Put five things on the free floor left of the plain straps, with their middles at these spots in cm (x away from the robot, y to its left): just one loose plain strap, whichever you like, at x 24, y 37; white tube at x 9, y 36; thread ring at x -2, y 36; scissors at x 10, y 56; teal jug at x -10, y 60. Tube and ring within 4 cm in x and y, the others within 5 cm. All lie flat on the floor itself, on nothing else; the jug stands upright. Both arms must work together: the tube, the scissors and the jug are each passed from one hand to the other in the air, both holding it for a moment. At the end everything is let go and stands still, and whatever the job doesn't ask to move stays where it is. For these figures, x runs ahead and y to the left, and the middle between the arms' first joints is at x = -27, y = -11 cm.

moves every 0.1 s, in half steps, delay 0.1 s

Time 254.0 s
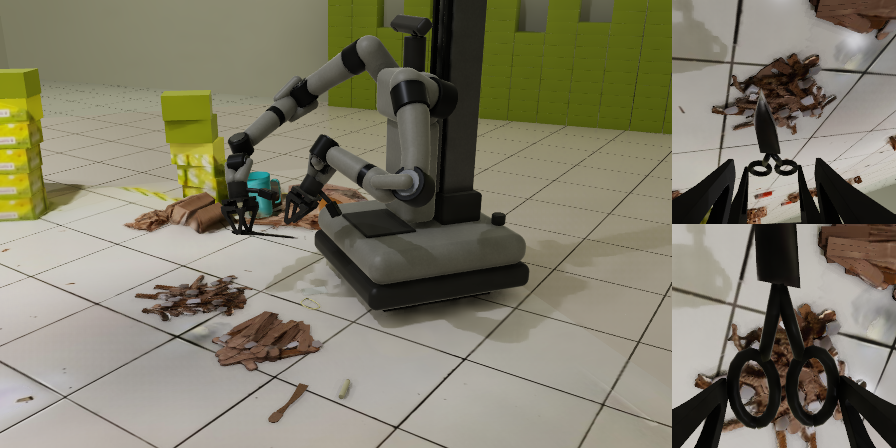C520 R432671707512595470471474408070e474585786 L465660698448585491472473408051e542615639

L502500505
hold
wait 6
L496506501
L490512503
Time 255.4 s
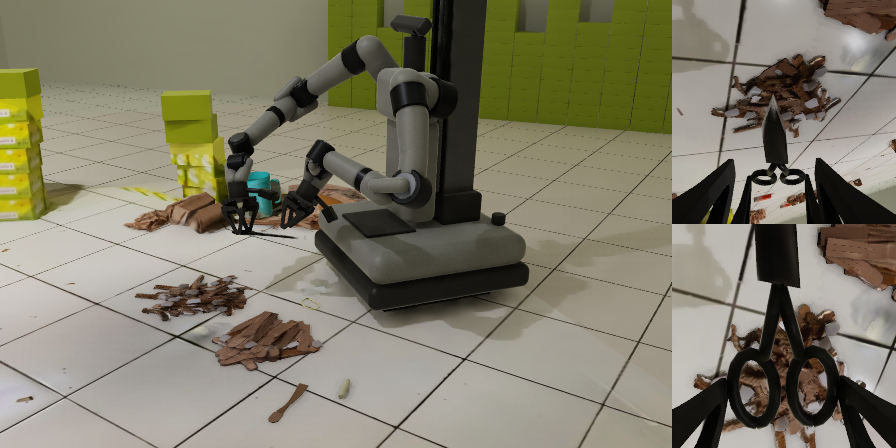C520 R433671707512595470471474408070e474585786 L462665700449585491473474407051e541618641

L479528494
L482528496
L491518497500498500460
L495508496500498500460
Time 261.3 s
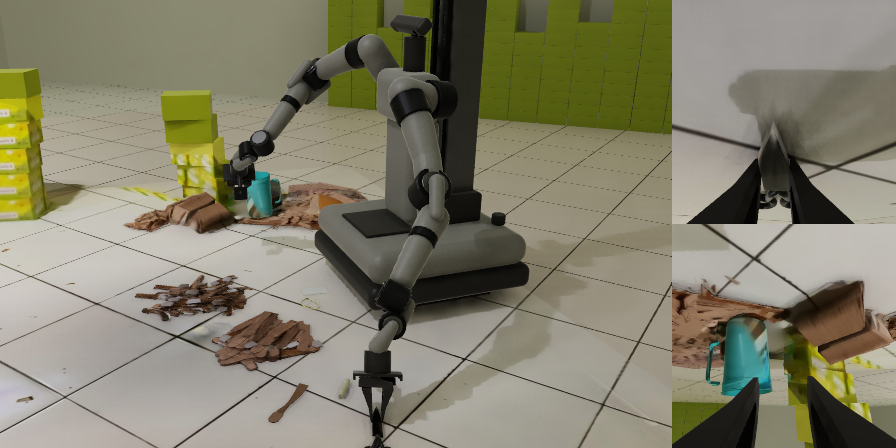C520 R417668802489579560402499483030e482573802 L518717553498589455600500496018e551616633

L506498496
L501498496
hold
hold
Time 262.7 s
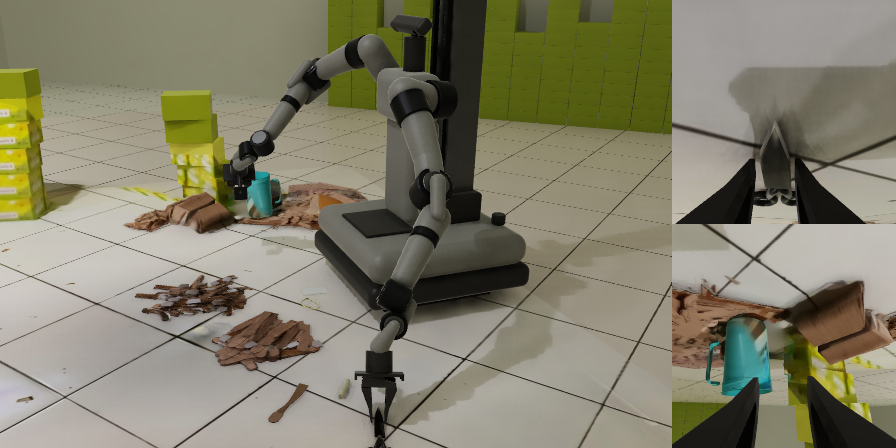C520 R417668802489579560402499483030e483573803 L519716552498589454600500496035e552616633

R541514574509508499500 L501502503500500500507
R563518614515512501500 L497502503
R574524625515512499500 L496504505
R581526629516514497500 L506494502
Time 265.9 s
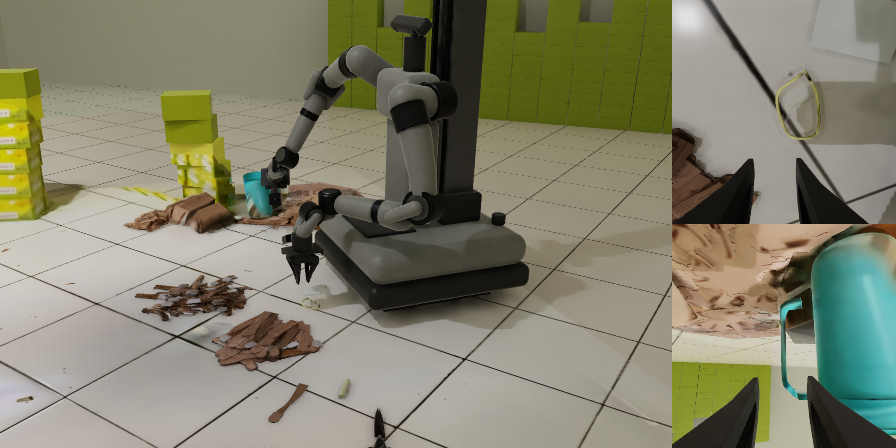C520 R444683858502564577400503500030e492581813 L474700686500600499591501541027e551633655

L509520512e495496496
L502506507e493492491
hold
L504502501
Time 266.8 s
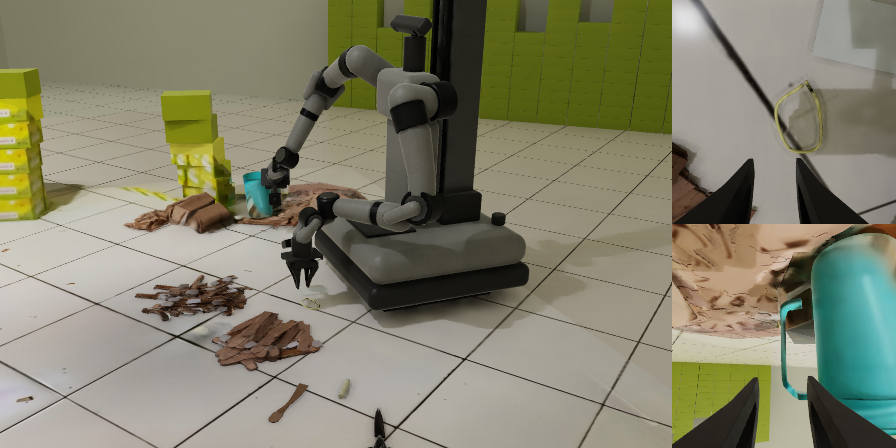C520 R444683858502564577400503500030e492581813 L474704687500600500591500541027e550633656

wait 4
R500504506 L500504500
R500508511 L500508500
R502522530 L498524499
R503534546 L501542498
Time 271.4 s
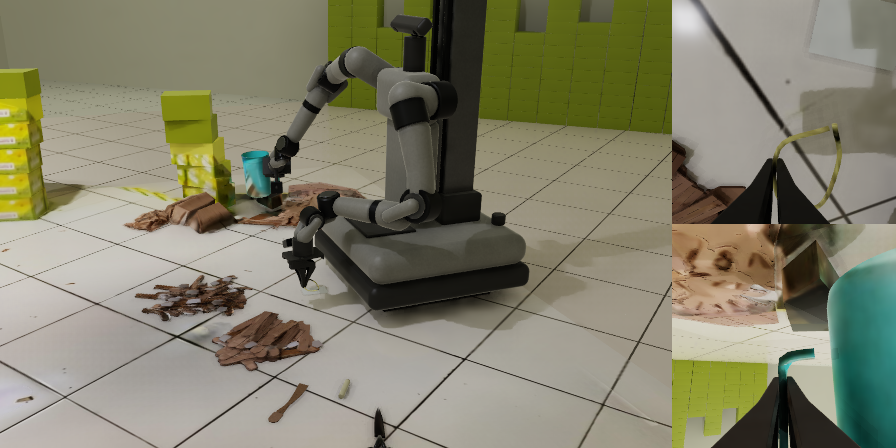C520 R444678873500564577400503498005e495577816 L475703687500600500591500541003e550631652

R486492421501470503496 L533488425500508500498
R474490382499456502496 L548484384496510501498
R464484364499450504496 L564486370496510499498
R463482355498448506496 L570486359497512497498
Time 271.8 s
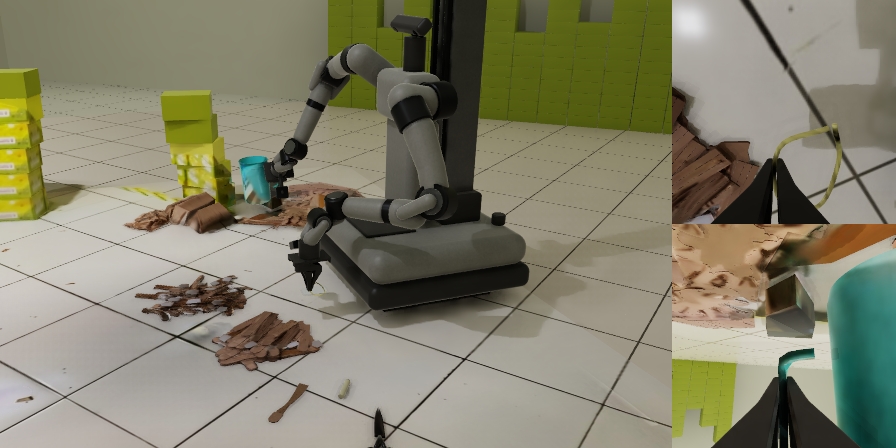C520 R443678855484564575403504476005e496572816 L481699671499600501593501537003e559624642

R465482356498448506496 L572484360497512497498
R469486351499448504496 L574490365497512497498
R466488341497446503496 L577500368497514497498
R465488338497446503496 L583518370497514497498e528394453
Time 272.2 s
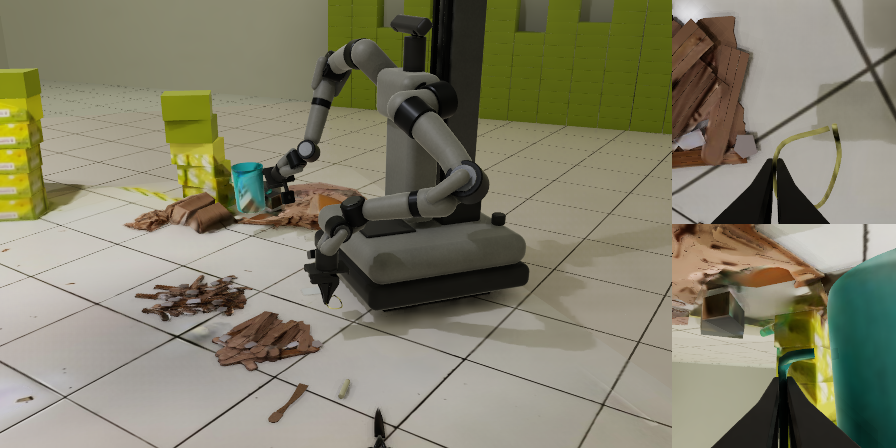C520 R439675827458564564418502443005e496569815 L493695643498600500595502530003e573608629

R466486341497446503496 L585528371497512497498e515404465
R472488341497448503496 L587534364495510496498
R478492337497448503496 L582534366496510499498
R489498335497448501496e476520479 L582536374499510497498
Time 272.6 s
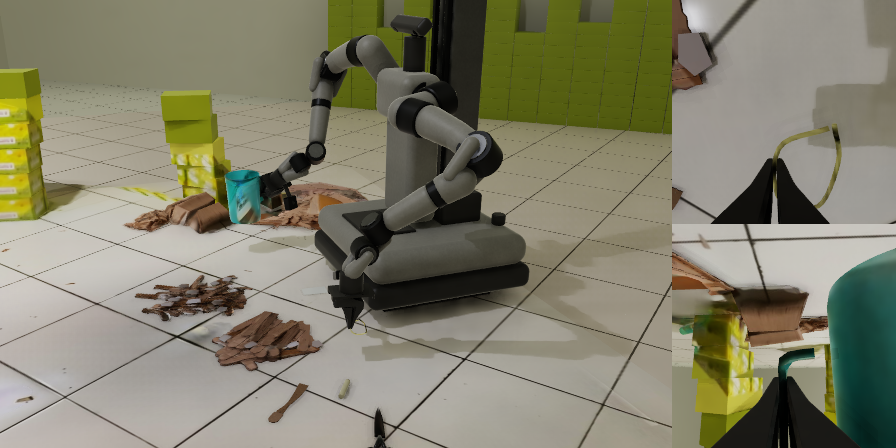C520 R434672798437564545442500418005e493569811 L507700618497600499598503521003e576591622

R498502334498450499496e475524476 L582538379499510497498
R507508339498454499496 L564532404498508499498
R514514337499454497496 L549528428498506499498
R514510333498452499496 L525532466
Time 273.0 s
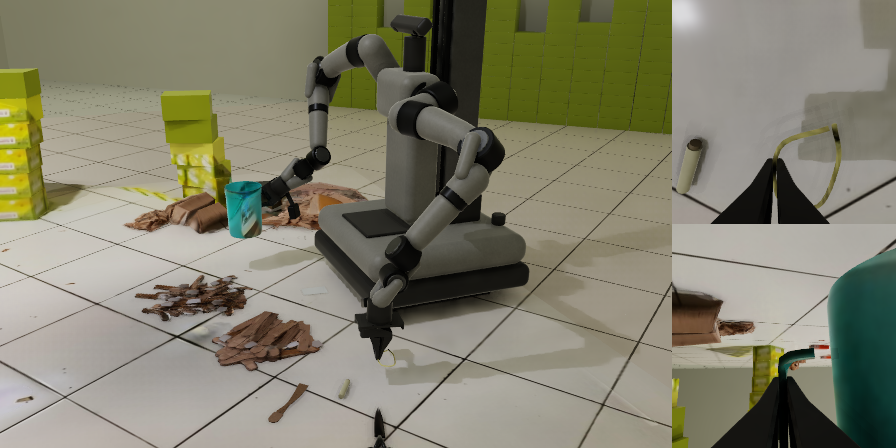C520 R434673767426564522471500404005e488572806 L522706595499600498599502515003e577590622

R508504335497454501496 L510540491
R510504338497454501496 L506546502
R511506340500454500496 L505548504
R508504335499452502496 L505536504
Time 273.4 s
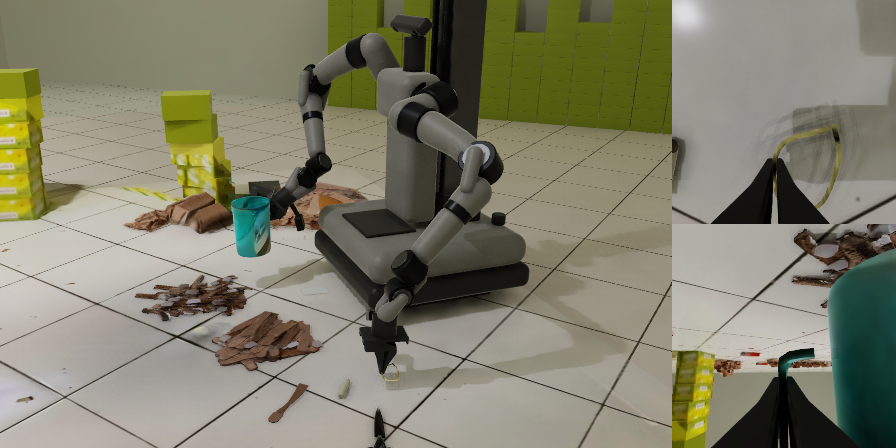C520 R437675737424565499500499400005e481578796 L524713592497600498599503514003e578598624

R508500331497452503496e474536442 L502524505
R512502332496452501496e479536441 L499508497501502498520
R520508339496454499496 L503502492499502497520
R524512364499460497496 L504502495499500497515
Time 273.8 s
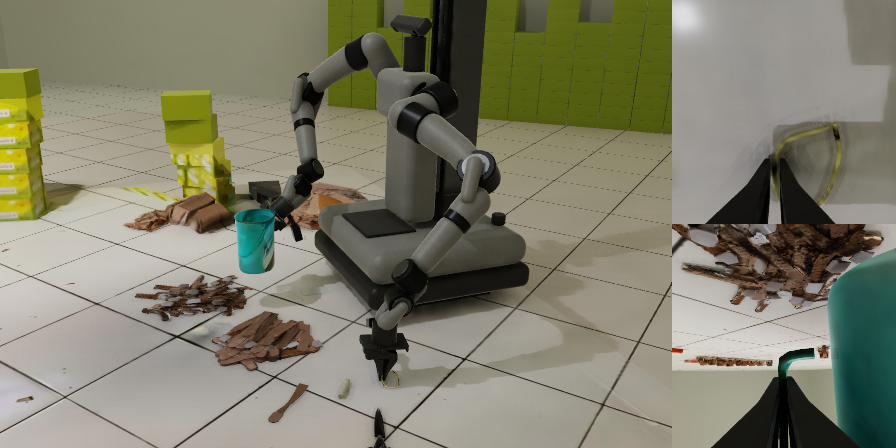C520 R437674706427564476530498405005e476583785 L523717593497600499599503514013e578604626

R520508380498466499496 L505502498
R511502421498478499496 L506502500
R510504455498486499496 L506502500
R509506480498492499496 L505500498
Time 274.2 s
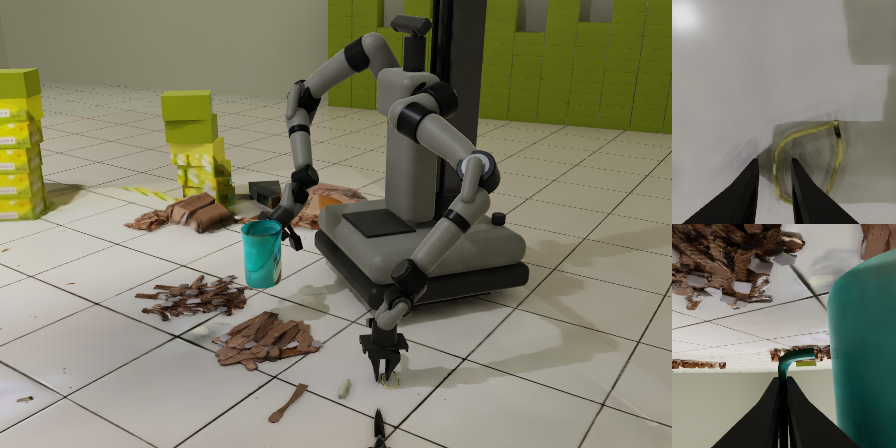C520 R440675687433564462547498412005e474586775 L524717593498600499599503514021e577604626

R503506492 L503500499
R506502489
R506500489
R505500491
R505500491
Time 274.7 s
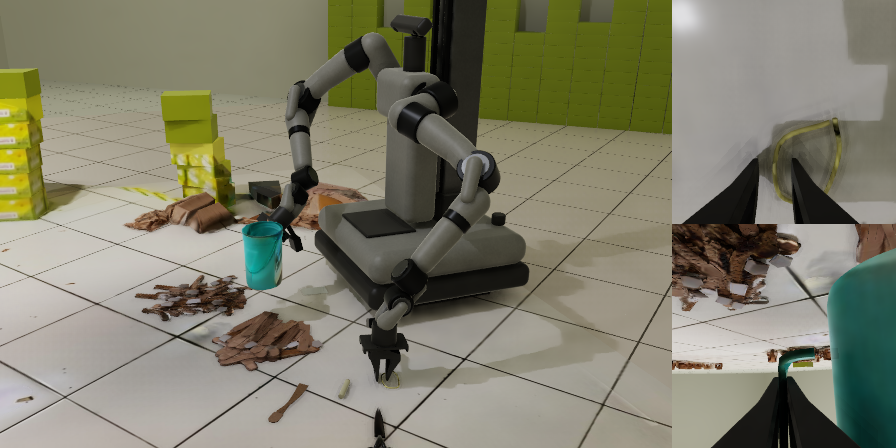C520 R440676687433564462548498412005e474587775 L524717593498600498599502514021e577604626

R505502493
R504502495
hold
hold
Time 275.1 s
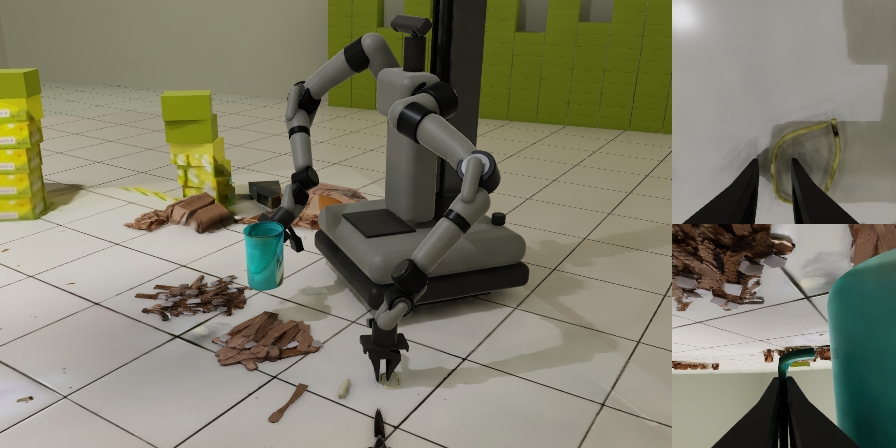C520 R441676686434564461549497413005e474587775 L524717593498600498599502514021e578604626

hold
L501492498
L500484500
L498456499
L497432501
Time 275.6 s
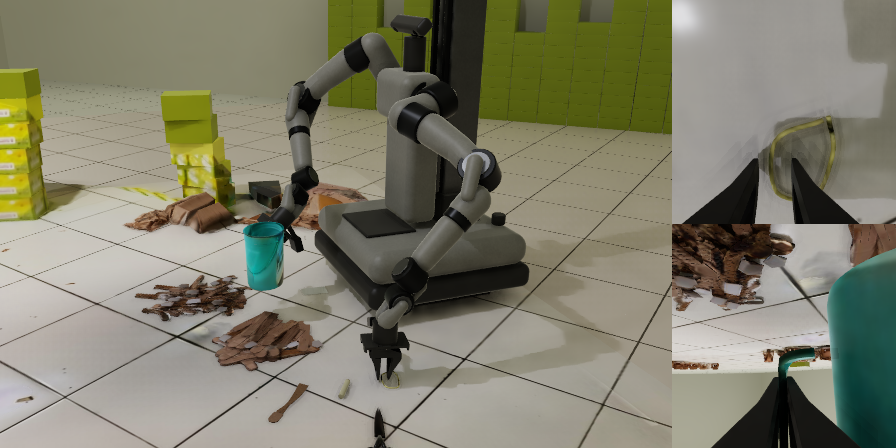C520 R441676686434564460549497413005e474587775 L524715593499600499599502514021e578601625

L492426505497506501500
L484432514496510501500
L460436545493520502500
L438434567492528505500
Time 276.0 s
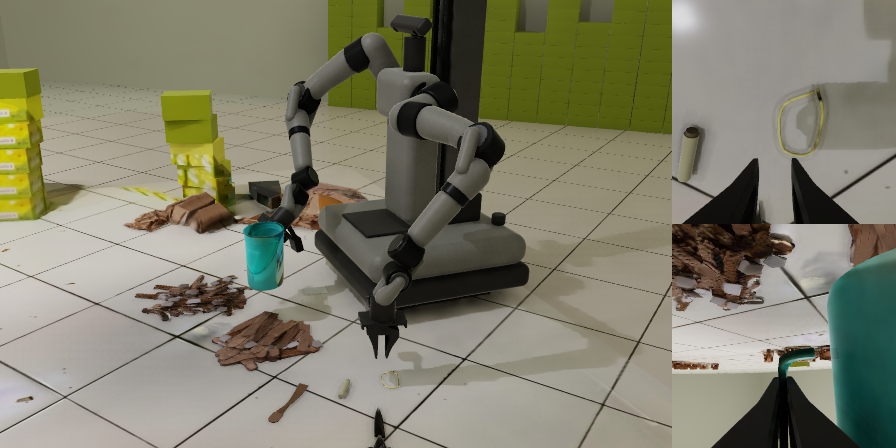C520 R441676686434564460549497413005e474587775 L522702596500600497600501508021e576585621

L415424582488536509500
L415420582487538506500
L415416588488540504513
L417418589487538506513
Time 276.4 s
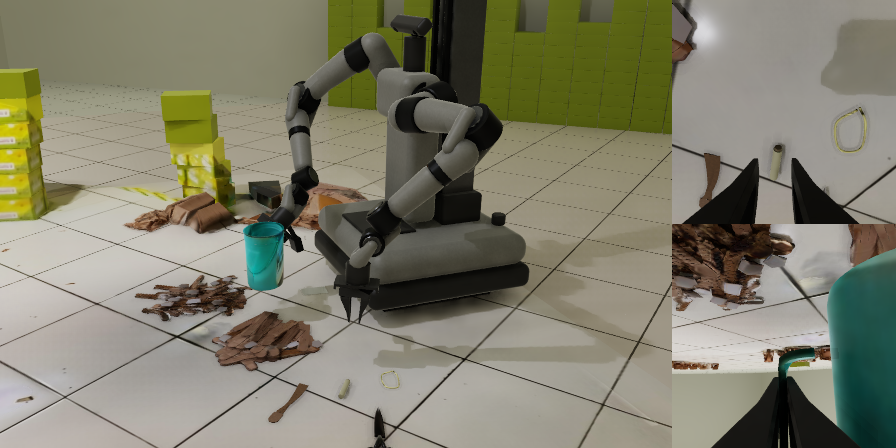C520 R441676686434564460549497413005e474587775 L506688613494599491598504483023e574576620

L413416588485538507508
L411418589487540506500
L410420597489540507500
L411420600491540507500
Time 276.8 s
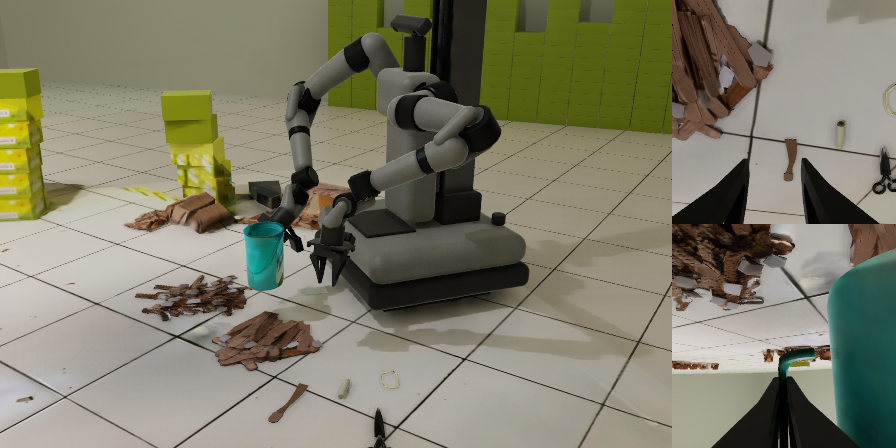C520 R441676686434564460549497413005e474587775 L490671630488598482590503456033e573579620

L409420605493540508500
L404416601493540508500e439584521
L408418601493538508500e417548517
L409414582490534511500
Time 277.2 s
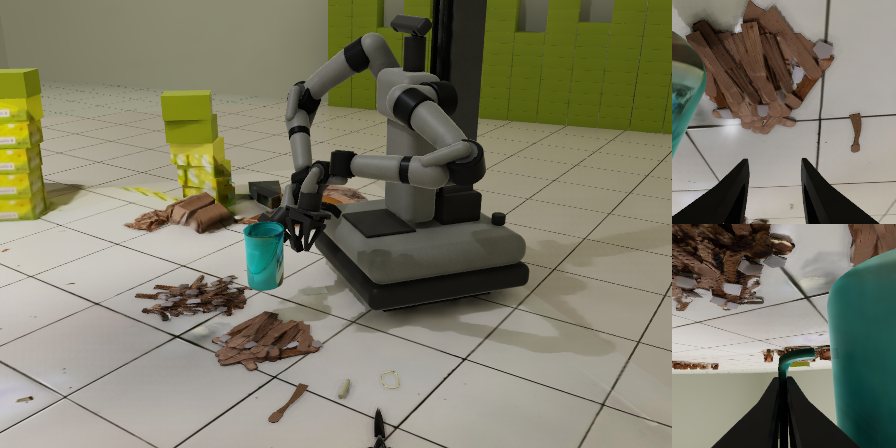C520 R441676686434564460549497413005e474587775 L476659648482596481576501435033e568596623

L428432553490524509500
L452456544496518505500e446484504
L479484522497510501500e470464494
L489488502
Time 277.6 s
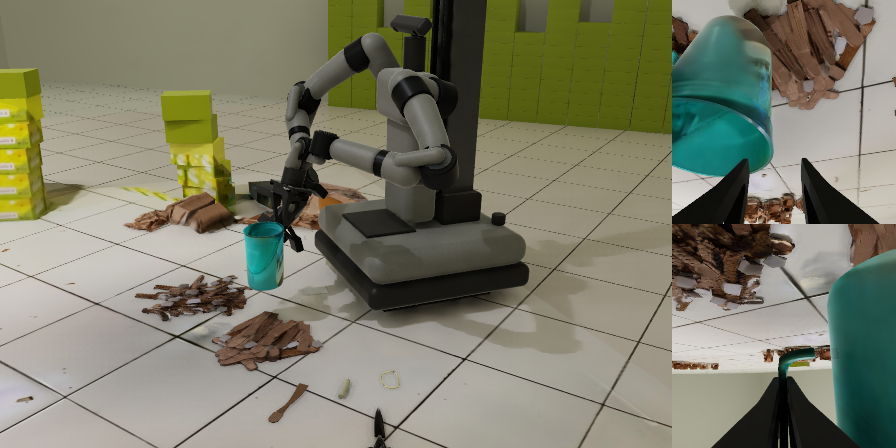C520 R441676686434564460549497413005e474587775 L463647662474594480561500421033e554599625

L493492495
hold
hold
hold
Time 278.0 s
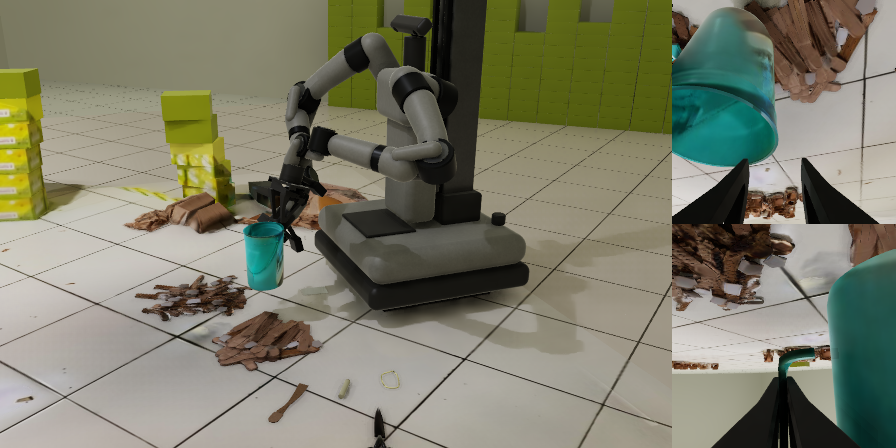C520 R441676686434564460549497413005e474587775 L462645661473594478561499420033e553596624

hold
hold
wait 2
L496508499
L492514497
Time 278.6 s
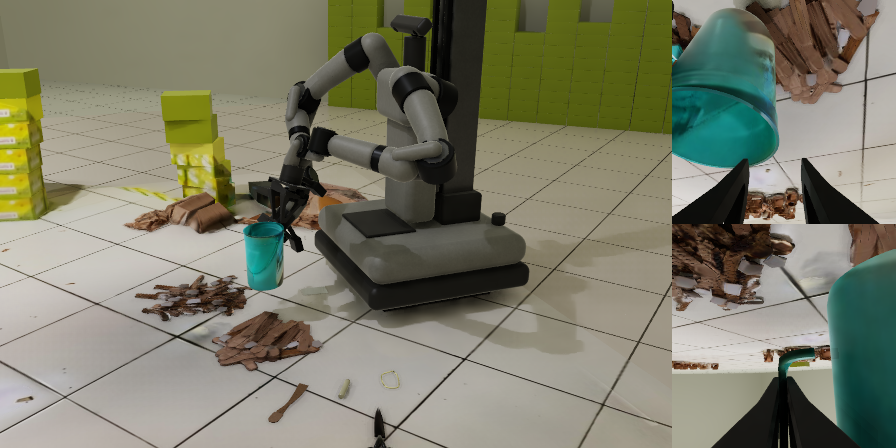C520 R441676686434564460549497413005e474587775 L461645661473594479561500421033e553596624

L485526495e485488501
L478534496e480488503
L476532489
L474524489
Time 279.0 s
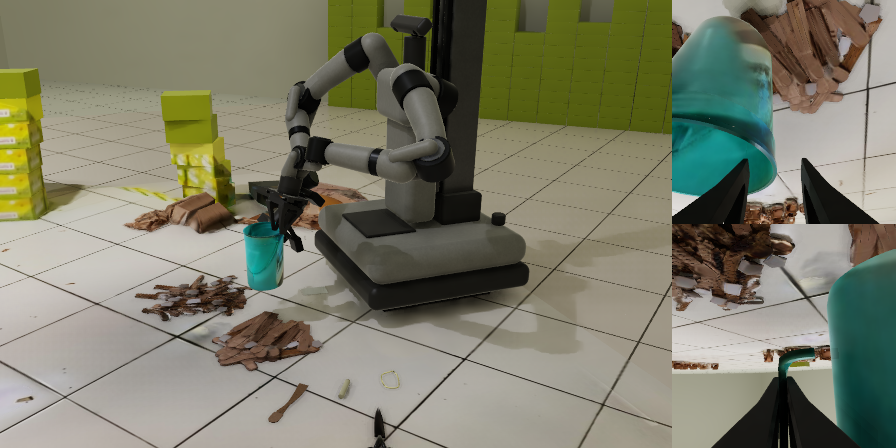C520 R441676686434564460549497413005e474587775 L460653659475594479561499421033e551595625

L484526496
L490528498e490500505
L495518502500500500466e491492501
L495502502500500500466
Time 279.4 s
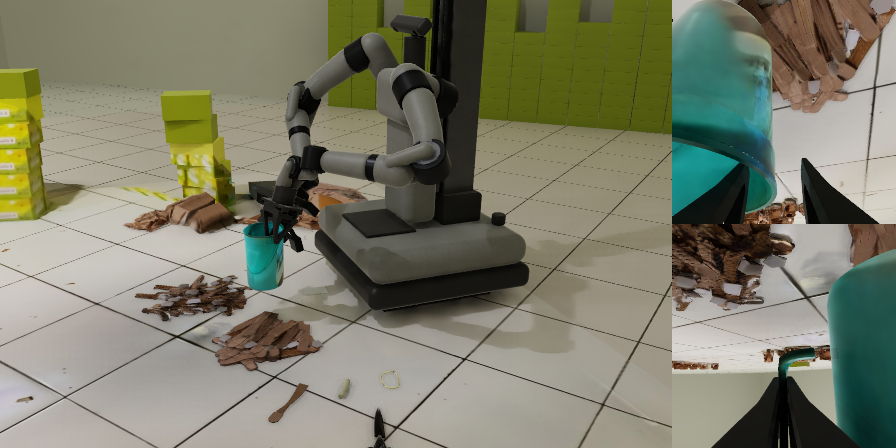C520 R441676686434564460550497413005e474587774 L458659658474594479561499421026e549597626

L490490498499500504481
R497500503 L497494501499502502493
L499496504500502500494
L499496504500502500494
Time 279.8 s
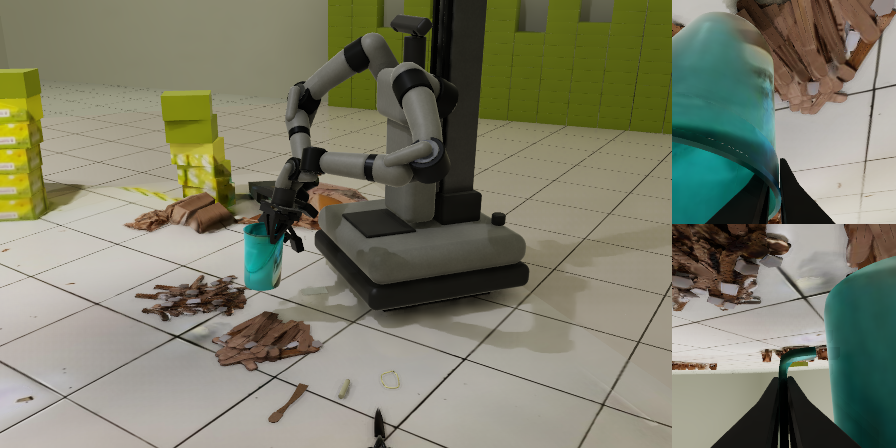C520 R441676685434564460550497413006e474587774 L457659657474594478563499422006e549596626

L499496502
hold
R499500502502500501526
R499500502502500501526
R499502502500500500521
hold
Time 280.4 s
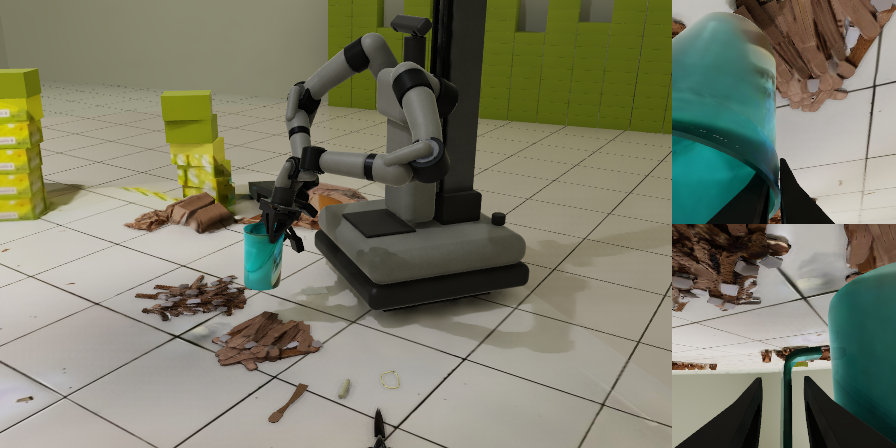C520 R441676685434564460550497413028e474587774 L456658657474594478562499422006e549596626

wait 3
R502496501
R505494504
R522480514
R536462524
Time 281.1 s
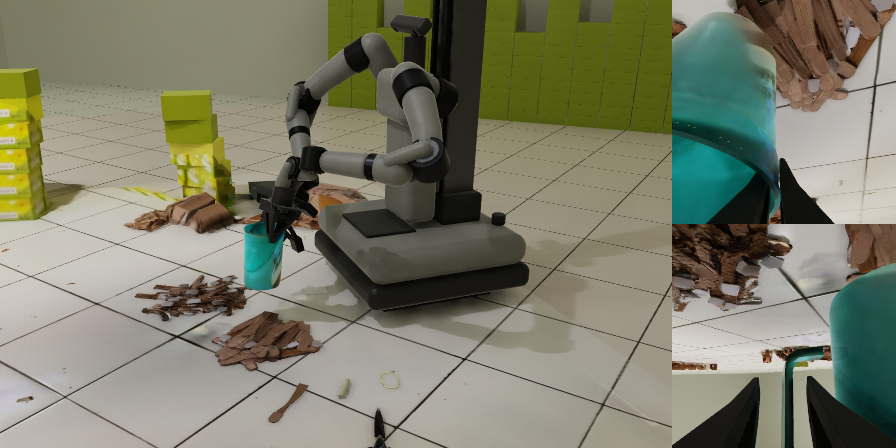C520 R442676686434564460550497413030e474586775 L456658657474594478562499421006e549596626

R535454534 L504502495
R523452542 L507502488500498500495e506480494
R497452573 L528502459500490500495e528462482
R482452591 L544500425500482500495
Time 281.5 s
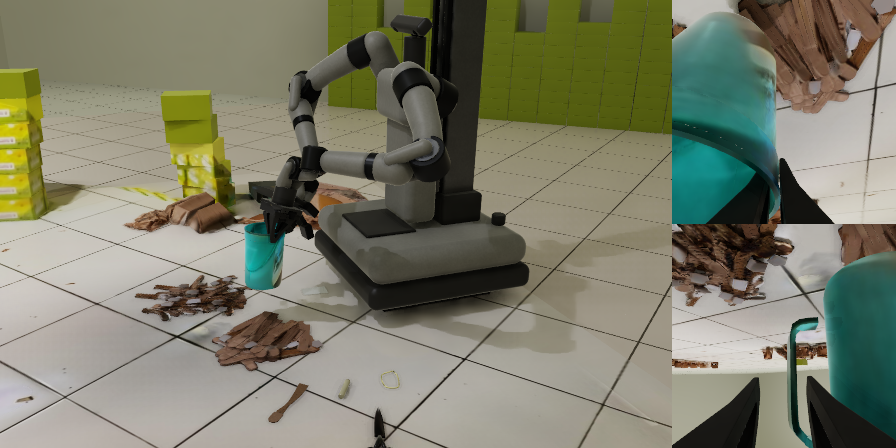C520 R448668693435565460550497414030e475579782 L458658657474594479562500422006e550593625

R468454601 L562500386497476501495
R469454597 L574502371497472501495
R483466564 L587506364498470499495
R490480539 L588506362499470497495
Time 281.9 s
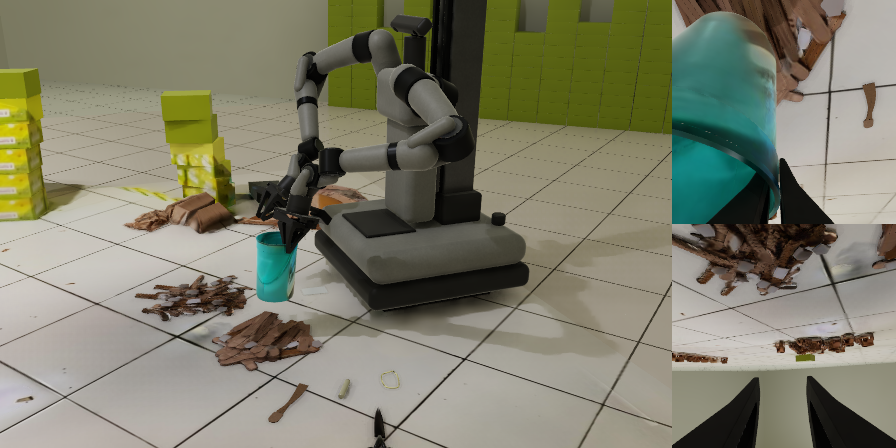C520 R443660712434564461549498413030e480567794 L470659637477594476574501432006e561580621

R504492508 L586502361498470499495
R509496499 L584500360498470499495
R507500498 L588502355496468499495
R508500496 L591504360498470499495
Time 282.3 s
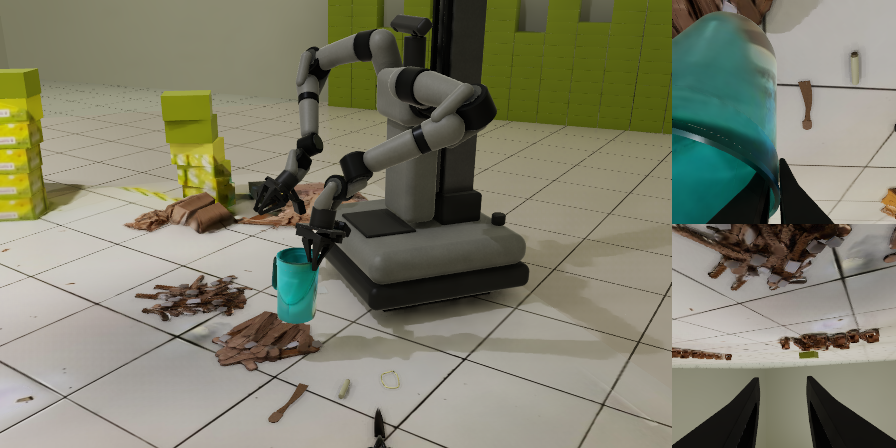C520 R441658715433563461549498413030e482564797 L486659613482595473585502448006e571564621

R510500497 L600508377498472499495
R508500496 L610508384498472499495
R507500498 L621512399498474499495
L628512404498476499495
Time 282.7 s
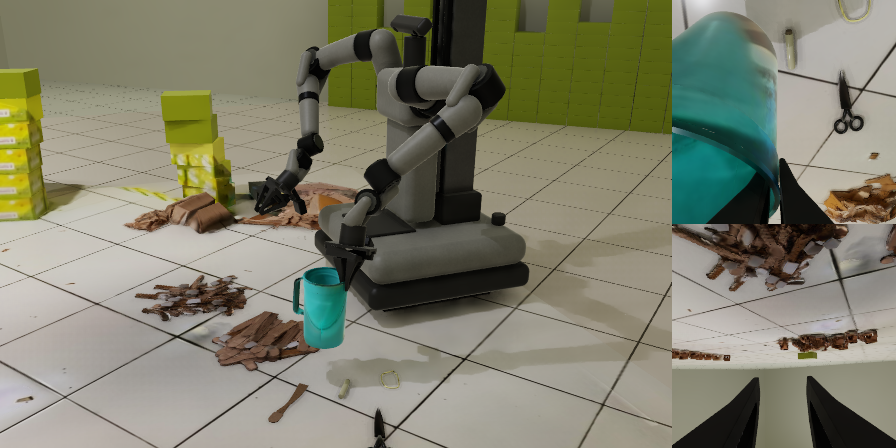C520 R442658715434563460549497413030e482564797 L505661590486595470594503465006e575555624

L634514410499476497495
L633514410498476499495
L633514414500476500495
L634516417501476498495
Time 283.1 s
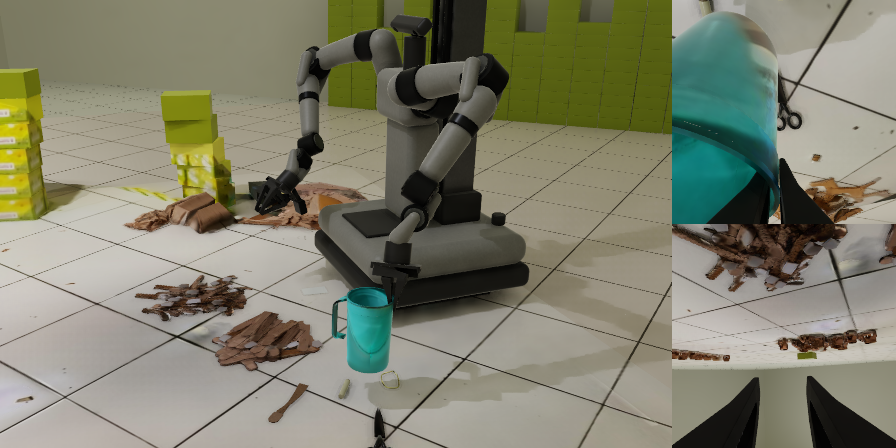C520 R442658715434563460550497413030e482564797 L530664573491595469598503481006e576551626

L634514417499476497495
L632514418498476499495
L633518420500478500495
L632522424502478501495
